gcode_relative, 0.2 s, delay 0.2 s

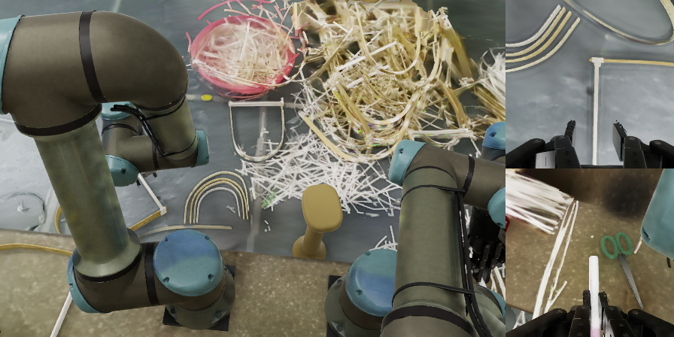R 72 -390 261, -46 -14 -88, -29 96 0, 11. L 317 377 75, 0 0 -100, -67 74 0, 43. Camera -265 29 1191, 49 5 -87, 10 -99 0

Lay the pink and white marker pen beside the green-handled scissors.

T1 G91 G1 X-3.2 Y-0.7 Z-16.5 A0.0 B0.0 C0.5 S0.0
T2 G91 G1 X0.0 Y0.0 Z0.0 A0.0 B0.0 C0.0 S43.6
